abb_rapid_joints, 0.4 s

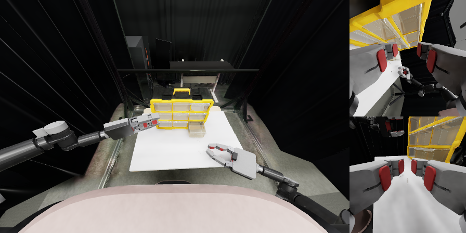R joints -114 66 -95 64 -49 74 -142, 349 -227 63, 47 88 -9, 88 -47 1, 25. L joints -103 -38 136 -108 -151 22 34, 460 99 238, 44 -90 -9, -24 -20 95, 61. Torso joints 41. Base. Camera 78 -1 695, 66 -1 -75, -1 -100 0
T_ROB_R: MoveAbsJ [-114.1,66.4,-95.0,64.2,-48.8,73.8,-142.0], vmax, fine, tool0;
T_ROB_R: g_MoveTo 25.1;
T_ROB_L: MoveAbsJ [-103.3,-37.8,136.4,-107.8,-150.9,22.3,34.3], vmax, fine, tool0;
T_ROB_L: g_MoveTo 60.5;
Set_torso [40.8];
Set_base [0.0,0.0,0.0];

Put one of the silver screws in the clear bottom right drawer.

T_ROB_R: MoveAbsJ [-113.7,66.5,-95.2,63.2,-48.8,74.1,-142.3], vmax, fine, tool0;
T_ROB_R: g_MoveTo 24.8;
T_ROB_L: MoveAbsJ [-102.7,-38.1,136.0,-107.6,-150.8,22.6,34.4], vmax, fine, tool0;
T_ROB_L: g_MoveTo 60.4;
Set_torso [37.0];
